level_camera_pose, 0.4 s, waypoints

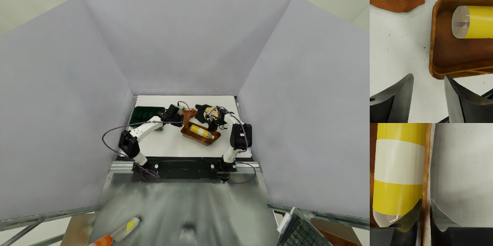R 198 889 460, -71 70 5, 36 31 88, 8. L -51 796 468, 42 81 42, 86 -20 -46, 41. Camera 964, -1 86 52, 100 1 0
R550722365429570505536531588008 L487699367542581542586480454041

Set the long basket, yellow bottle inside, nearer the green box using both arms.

R550722365429570505536531588000 L493711370531593517586480452040
